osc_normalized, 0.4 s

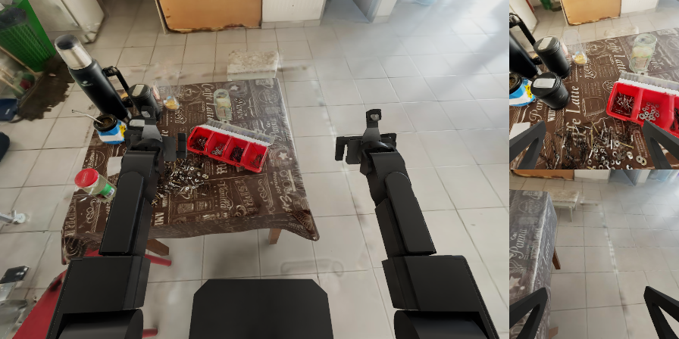R 612 -267 188, 83 -8 -55, -2 -99 13, 99. L 617 282 203, 86 10 -51, 4 -99 -13, 99. Base. Camera 219 25 704, 50 0 -87, 0 -100 0

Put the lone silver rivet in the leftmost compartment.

[0.000, 0.000, 0.000, 0.000, 0.000, 0.000, -0.98, 0.000, 0.000, 0.000, 0.000, 0.000, 0.000, -0.98, 0.124, -0.031, 0.000]
